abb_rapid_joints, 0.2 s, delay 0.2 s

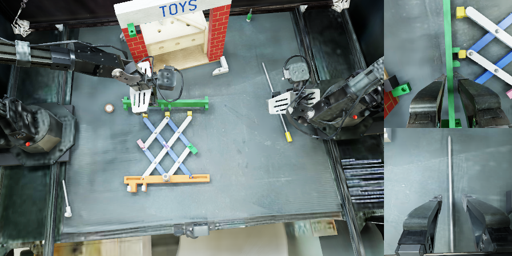R joints 26 -7 64 -48 61 144, 64 -285 44, 69 8 -72, 13 -99 0, 29. L joints 13 1 36 -9 34 23, 64 108 58, -3 -33 -95, -100 8 0, 9. Camera -290 14 818, 32 -2 -95, -8 -100 -1
T_ROB_R: MoveAbsJ [25.9,-7.4,63.9,-48.0,61.2,144.3], vmax, fine, tool0;
T_ROB_R: g_MoveTo 28.9;
T_ROB_L: MoveAbsJ [12.5,1.4,35.8,-8.9,34.5,23.0], vmax, fine, tool0;
T_ROB_L: g_MoveTo 8.9;

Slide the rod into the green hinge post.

T_ROB_L: MoveAbsJ [13.2,2.7,36.5,-9.6,32.1,23.6], vmax, fine, tool0;
T_ROB_L: g_MoveTo 0.0;
